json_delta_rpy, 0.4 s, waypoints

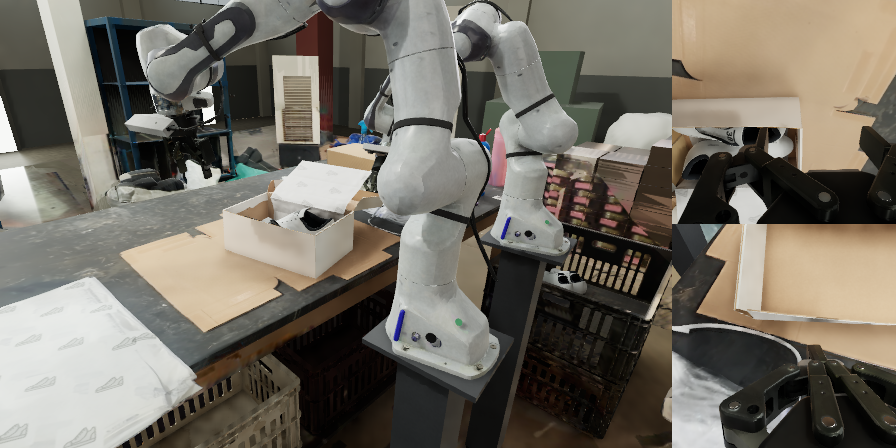R 446 -150 73, -13 70 -70, 98 20 1, 0. L 616 403 252, 2 -18 -98, 99 14 0, 88. Camera -290 937 540, 58 -71 -39, -77 -64 1

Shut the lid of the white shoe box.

{"right": {"position": {"x": 32.2, "y": 36.6, "z": -42.9}, "rotation": {"roll": 1.4, "pitch": 1.6, "yaw": 0.9}}, "left": {"position": {"x": -0.2, "y": 0.0, "z": 0.0}, "grip": 0.99}}
